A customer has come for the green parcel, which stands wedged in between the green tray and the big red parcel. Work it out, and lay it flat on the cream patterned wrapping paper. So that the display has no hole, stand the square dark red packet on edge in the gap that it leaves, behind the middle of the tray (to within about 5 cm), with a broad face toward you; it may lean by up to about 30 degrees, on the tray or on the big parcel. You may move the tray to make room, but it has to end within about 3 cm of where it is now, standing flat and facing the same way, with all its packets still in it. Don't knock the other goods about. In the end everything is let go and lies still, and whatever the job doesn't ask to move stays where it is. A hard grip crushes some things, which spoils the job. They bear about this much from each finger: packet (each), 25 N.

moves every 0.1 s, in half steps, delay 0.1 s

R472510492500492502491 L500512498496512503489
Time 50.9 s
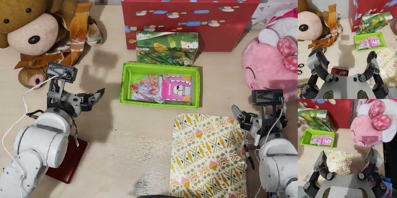C575 R573741315496560580600500504121e615744210 L453737328520559579597498477120e398746231

R445520485503484504491 L499524494493526507489
R445522483501484504494 L491524497495520507492e457468487
R444522481499484504490e508494485 L489524498495518507487e449460488
R436522480501480506490e508494485 L489532496493526509488
R448522482501484504493 L491526497493520507492
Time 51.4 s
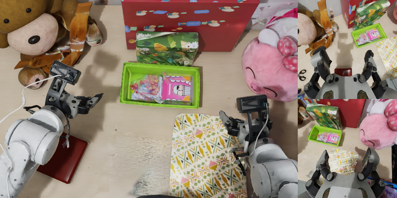C575 R562744312485558580599503516107e614745207 L454742327532563571591502458103e392741229

R448524482501484504489 L489524498493520507487e471468499
R436522480503482506490 L495526495493526509488e465460499
R444520481501484504494 L490524500495520509492
R447522482501484504490 L494524499495522507487
R438522482503482506491 L495526497493526507488
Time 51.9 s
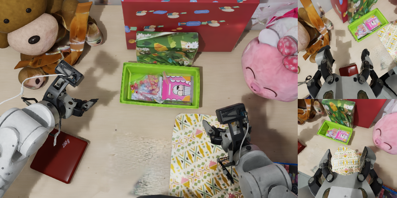C575 R548750307472556578595506530092e612747204 L452748325541569559580505440085e386734228

R447522482501484504494 L494522499495520507492e481470509
R447520482501484504490 L496522499495520507487e482468511
R440522481501482504490 L495528495493526509488
R449522484501486504494 L493524497493522507492
R449520484501486504490 L494522499493522507488
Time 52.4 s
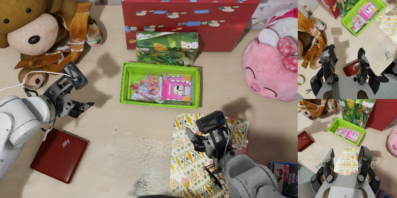C575 R533755303457553573589509545076e609751203 L452755324548575544563505423065e383729231

R438524482501482506490 L495526497493526507489
R449522484501484504493 L496522499495520505492e493478517
R449522484501486504490 L496522499495520505487e493476519
R438522482503482504491 L493526495493526509488
R447520482501484504494 L495522497495522507492
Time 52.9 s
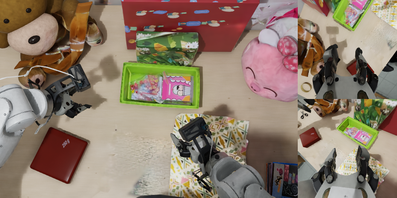C575 R521759299446551568582511556061e606753203 L451761322552580531546504411047e382726235

R449520484501486504489 L498520498495522507487
R441522483503482506490 L497526496493526507488e503480532
R449518484501484504493 L498520500495520505492e499474529
R451520486501486504490 L492522499495522507487
R439520484503482506491 L495526497493528509488
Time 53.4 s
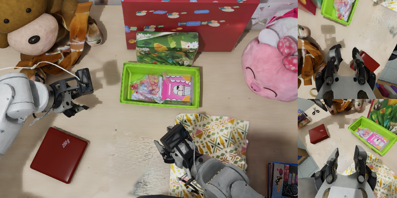C575 R507764295436548560573513568047e602756205 L450767321552584516527501404029e384722242

R447520484501484504494 L498522498493520507492
R449518486501486504489 L496520499495520505488e502474528
R441520483503482504490 L491524495493526507490e480396542
R449520484501484504494 L487522496495520509494
R449518486503486504490 L462526492494522511491e497296559
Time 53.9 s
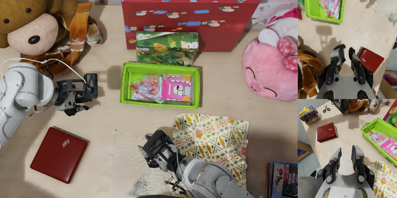C575 R493769291425544550561515578031e596759207 L452772320550587501507497400010e385714250

R439520484503484506491 L439534487492526513491e534274574
R447518482501484504494 L427530487494524513500e547294565
R451520486501486504490 L386532484492524515500e556306558
R445520485503484504490 L347532482493524519500e558328545
R462514488500488502494 L350518490495516519500e551360530
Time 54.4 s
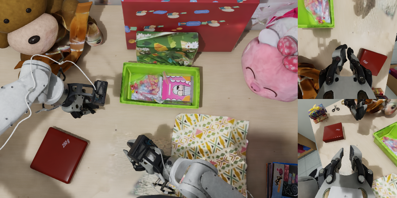C575 R480774287418540540550516585016e591761211 L455779316549587490490494401000e388692260

R472508492500492502500 L355508491497514519500e537398518
R464512492503490504494 L365508489499514516500e521440507
R449520486503486504494 L397516486498512511500
R445522489501486504500 L428522481495512505500
R466512493500492502500 L458516489496506503500
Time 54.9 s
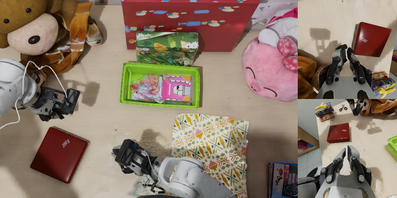C575 R470778284413538532540516590004e585763214 L428783313538590482477490403000e394677264

R470516501502494500496 L459516486496506503500e512494510
R462522506502494500500 L445520483497512505500e516494514
R454526505500494502500 L430522481497512507500
R470516503 L456516489499508504500
R477516506 L466514489498506502500e518498513
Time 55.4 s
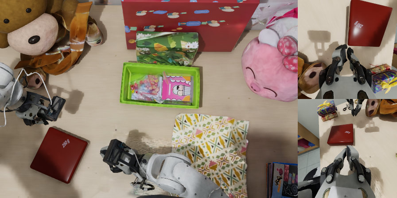C575 R461783284411536527535516592000e578764218 L416787309534591476469487406000e395678265

R477516510 L468512489498506502500e523494519
R477516508 L462512490497506505500
R483512507 L468508493498506502500
R487508506 L477508494
R488506504 L483508493498502502500e516498512
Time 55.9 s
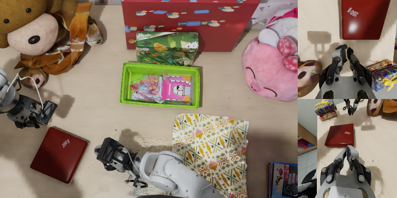C575 R456786286411536527535516592000e574764220 L409790307531591473464485408000e398678268

R488506504 L485506494498504502500e521496515
R490506504 L483504495
R492506503 L485504496
R492504501 L487506496498502500500
R492504501 L487506496e514502510
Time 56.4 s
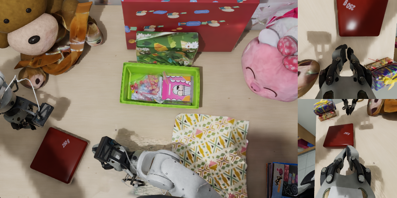C575 R454788287411537527535516592000e572764221 L405791305530591472463484409000e400678269

R494502503 L491504497e511498508
L495502497
L498500500
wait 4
R496516499 L503516495
R492530499 L505534493
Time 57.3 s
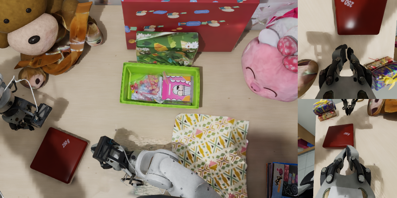C575 R453789287411536527535516592000e571764221 L404792305530591471462483409000e402679270

R491542497 L507542491
R491542497 L507542493
R489540498 L507540493
R488536500 L509538492
R484524503 L515524492
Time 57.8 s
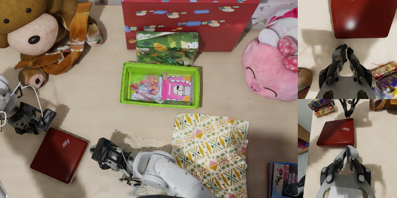C575 R450798287411536527535516593000e568764222 L405802303530591471462483409000e403684272

R481514507 L521512493
R477502508 L525504492
R477500508 L527498494
R487500506 L517496495
R494500503 L516496497
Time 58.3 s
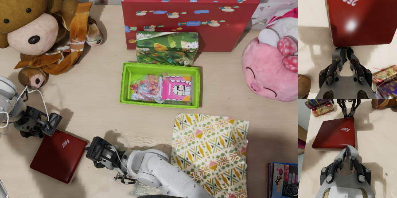C575 R446800288411537527534516592000e564764224 L408805301528592471462483409000e402684271

R500476502514494496500 L516476499513498492500e483464484
R501454504527488492500 L519456503524498486500e459438460
R503442508533484493500 L523446504530496483500
R506446509534482495500 L528452508530496483500
R512454512534482495500 L532456507530494483500
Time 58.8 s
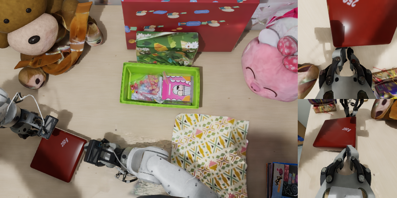C575 R447794290411537526527498596000e567762227 L410798302534593488463501407000e395675264

R515456516534482495500 L534460511530494483500
R517458518533480493500 L536462510532494483500
R519460519533480493500 L538462512532494485500
R522460523536480494500 L540464510530494485500
R524462522534480497500 L542464511530494485500
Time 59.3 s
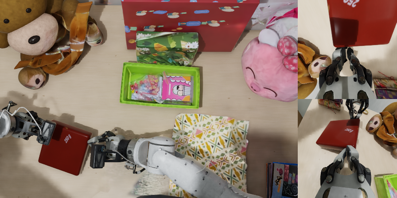C575 R452784294409537520507465593000e574757236 L415789306544588518470534411000e383670248

R526464524534478497500 L542466511530492485500
R526466524534478497500 L543466513532492487500
R515478518520488497500 L533478505519496491500
R503490508506496499500 L522490497505500493500
R495494497 L514494498
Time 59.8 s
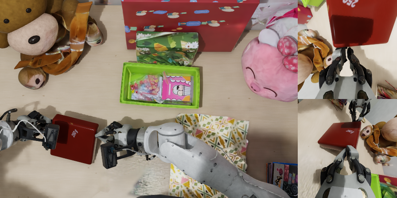C575 R458779299408536515493447584000e580751243 L420784309548580537478552418000e378670238

R495492497 L514496496
R495492497 L514496498
R493492497 L514494498
R493492497 L514494498
R493492497 L514496498
R493490497 L514496496
R493490497 L514496496
R505482507514492502500 L525486504513498494500
R519474517528482499500 L536476512527494490500
R528474526534478497500 L544474509531492489500
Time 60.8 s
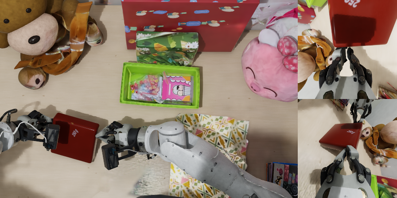C575 R459778299408536513489441580000e581749244 L421782311548576544480558421000e377671237

R527476528534478497500 L544476509531494489500
R526478526534480499500 L542478507531494489500
R524478524535480501500 L540480508531494489500
R522482521534480499500 L539484506531494491500
R520484521534480499500 L537486506531494491500
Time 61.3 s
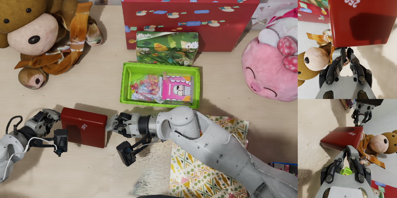C575 R466774305407535506474421556000e585740251 L428777315548557567489580440000e373679230

R517486519535480501500 L535486504531496491500
R515488518533480501500 L533486505531496491500e483634397
R510490513533482501500 L529490505533496491500
R503490508535482502500 L521488507535496488500
R500494502533482503500 L519490507533498491500
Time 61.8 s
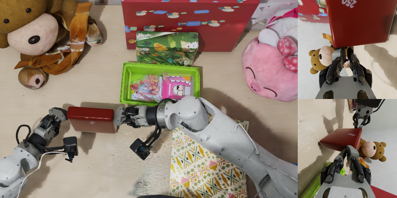C575 R471773310407536501466409524000e587734255 L433776316546533582494594465000e370704213

R498496498533484503500 L517492505533500493500
R493508495519490503500 L512508502519500495500
R491518491505496503500 L510522498505502495500
R494514489 L506514497
R498506486 L499506496
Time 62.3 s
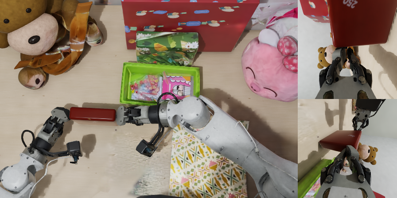C575 R473776311406535500465406506000e588733256 L434778317547517587498598482000e374718207

R518500485 L481502497
R537498488 L462498500
R564468492 L462450504
R576438492 L478406503
R581418497 L496396501e477396510
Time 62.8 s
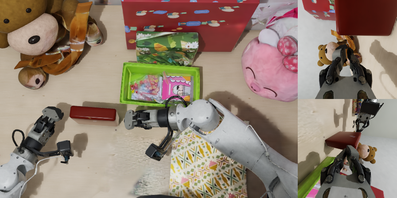C575 R481773307406535499465406506000e594732253 L427772318546516587499598482000e372712207

R548448498 L507438493e495464470
R548448496 L491426493
R531466493 L492444499
R519480505 L494468503
R498496498
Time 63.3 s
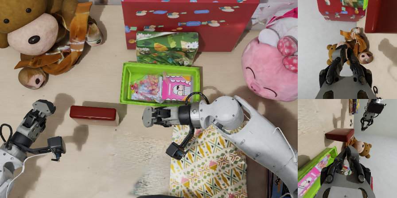C575 R494761307406534500466406505000e606725248 L427755317548517586498598482000e370701202

R498498498
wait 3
R526492496492510499514 L526494508490494504515
R553488491486522500510 L553488516481490507515
R554492493488522500508 L561478513486496504513
R551494490488520500510 L561478514486498504518
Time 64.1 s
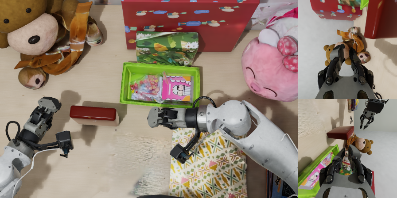C575 R499759306406534506467407514010e611724244 L433754319543526587497596473014e370699205

R559488488484524501510 L564484518481494507516
R551492492486520500507 L561478514487498506510
R551492492488520500511 L563480514487498506517
R559490490484526501510 L564486518481492507515
R553492491488522498507 L561482514487498506510
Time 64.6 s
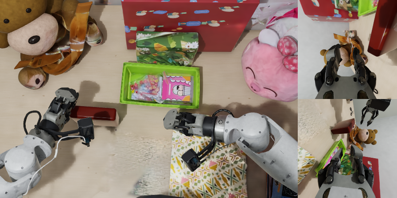C575 R512757304409536519472410532026e620722232 L446752323535542584495590457039e370691222

R551492490488520498512 L561482516487498506517
R559488490484524501511 L562486520483494507516e544452598
R552492494486520500506 L558484519489498508511e539470577
R551492492488520500511 L556492519489496506514
R559490488484524501510 L562496522483494507512
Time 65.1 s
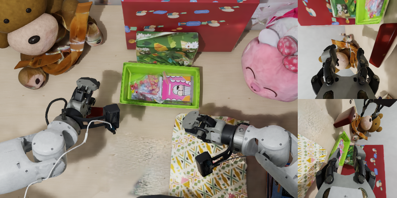C575 R525754302413539532480415548041e628716220 L460749327528555579493583445062e379679246

R553494491488520498507 L556490521489496506507
R551492492488520498511 L555490526491496506511
R559490490484526499511 L561498527485494505510
R553492491488522498507 L557494525488496504507
R551492490488520500512 L555494526490496504512
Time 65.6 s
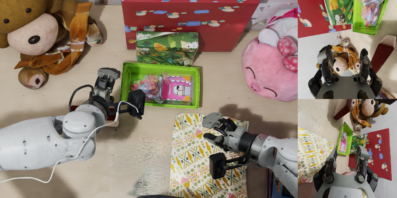C575 R539752300421544543491422562059e632709208 L474749332522567571493574433080e394672262

R559490488484524501511 L561500527487494506511
R553492491486520498507 L555498526489496506508e557504541
R551492492488520498511 L555498528488494504512e557510537
R560490492486524498510 L559504529486492504511
R554490493488520498507 L554498524490496504507
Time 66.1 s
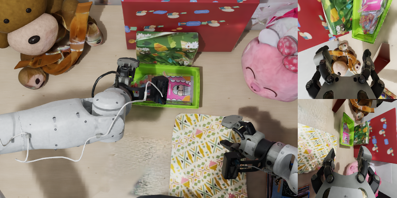C575 R552750298430550551504431572076e634702198 L488749337515576563493565424098e409671273

R553488491488522500512 L551504528488494504511
R563488490484526501511 L556510534486492504510
R552490494488520498507 L547506529490496504507
R552488494488520498511 L542514532490496504506
R561486490484526499510 L545524539488492504500
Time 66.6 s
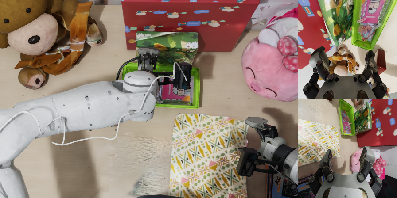C575 R567748295442558557520442579093e633694188 L501751344509583555494555417113e428674280

R554488493489520498507 L538520532492494503500
R548488494490518500512 L532524533492496503500
R551490492486522500511 L530528538490496504500e558542509
R554490493488522498507 L530530538492494501500e558544507
R532494497494512499500 L516518522496496499500
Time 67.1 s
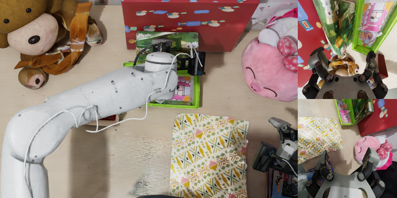C575 R580745293453565560535452580110e631689182 L510758353504588548496548412115e443680282

R526494498496508499510 L513514516496498501505
R528494498494510499510 L515514518496498501505
R530492499494512499507 L517516519496496501500
R524494498496508499500 L511514516
R520496499498506498500 L508510513498498500500
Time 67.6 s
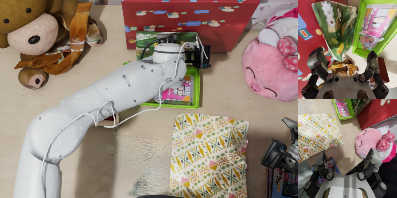C575 R585745292457568560541456580120e630687179 L513761356503589545497545411120e450685282

R516496499498506500500 L506508511
R514496500496506501500 L506508511498498500500
R516496499496506499500 L506508509
R516496499 L506508509
R514498500498504498500 L505506507498500502500
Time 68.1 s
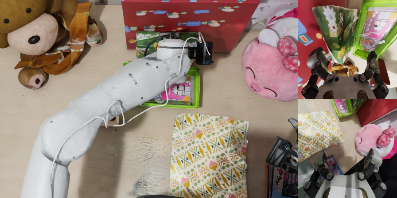C575 R588744292460570559544458579120e630686178 L515763359503590544498544410120e455688282

R510500500 L503504506
R504500499
R504500499
hold
hold
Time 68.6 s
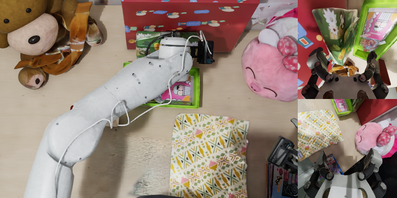C575 R589744291461571559545459579120e630686178 L515764360502590543497543410120e458689281

hold
L500504502
L500510502
L500512502
L501512504
L501512504
L500508502500502500500
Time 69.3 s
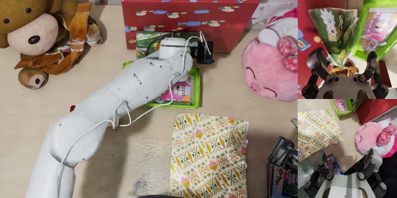C575 R589744291461571559545459579120e630686178 L515766360502590543497543410120e459690281

L498508500
L498510500
L498514500
L500514500
L500514500
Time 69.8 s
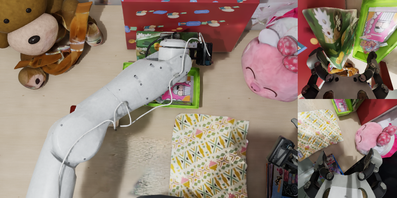C575 R589744291461571559545459579120e630686178 L515769360502590543497543410120e459692281

L500500500
L500500500
hold
hold
L499502484
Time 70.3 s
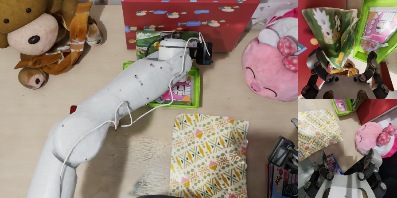C575 R589744291461571559545458579120e630686178 L515769361502590543497543410121e459692281

L499504468
L499502443
L497504432
L498504450
L497508458
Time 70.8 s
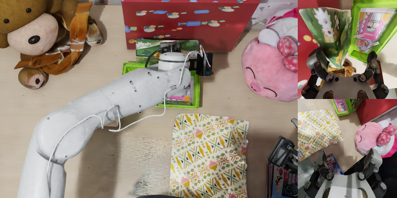C575 R589744291461571559545458579120e630686178 L515768351502590544497544410121e452688283

L499510456
L499512454
L498512464e480508503
L499488480e484500501
L499466494
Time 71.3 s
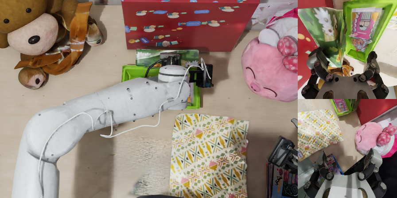C575 R589744291461571559545458579120e630686178 L515769343502590544497544410121e447687283

L498470502
L501482506
L500496500
L500496502
L500496502
L500496502
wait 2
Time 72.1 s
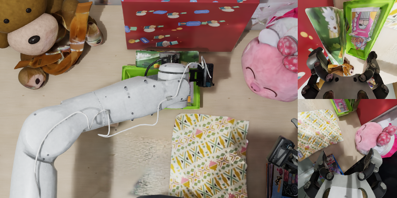C575 R589744291461571559545458579120e630686178 L515765343502590543496543410121e446686283

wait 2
L496496527
L492494554498500500500
L493510558496498499500
L495528547
L498544537496498501492
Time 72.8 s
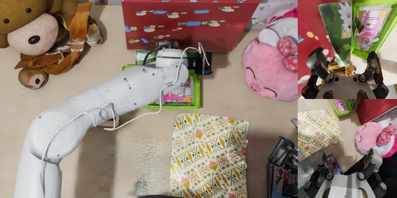C575 R589744291461571559545458579120e630686178 L514765352503591541497541409121e450687283

L499548533496500501492
L501532518496500501484
L497514505498498500484
L500506500500500500484
L500504498500500500484
